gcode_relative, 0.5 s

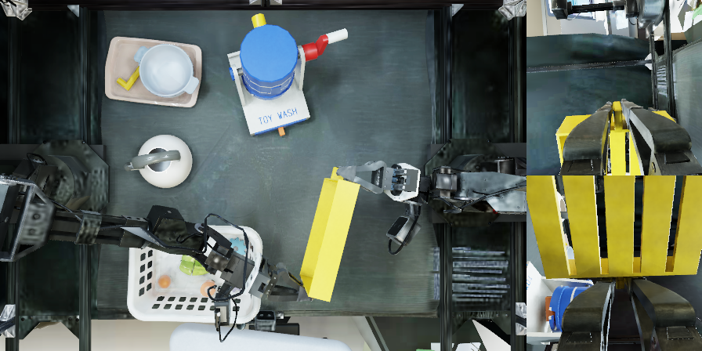R 21 -130 230, 10 100 0, 0 0 100, 8. L -195 -66 226, -48 -88 -2, 1 2 -100, 8. Camera 8 16 870, 1 -1 -100, 0 -100 1

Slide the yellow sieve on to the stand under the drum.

T1 G91 G1 X0.0 Y0.0 Z0.0 A0.0 B0.0 C0.0 S32.2
T2 G91 G1 X0.4 Y0.1 Z0.3 A0.0 B0.0 C0.0 S0.0
